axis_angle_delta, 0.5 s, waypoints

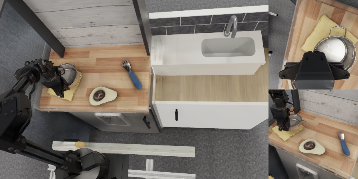R 247 127 51, -1 0 -100, 95 31 -1, 6. Camera 5 -252 700, 34 20 -92, 8 -98 -18

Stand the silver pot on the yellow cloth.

position: -0.5 1.0 -1.8; rotation: 0.03 -0.06 1.00 6.9; gripper: 0.0
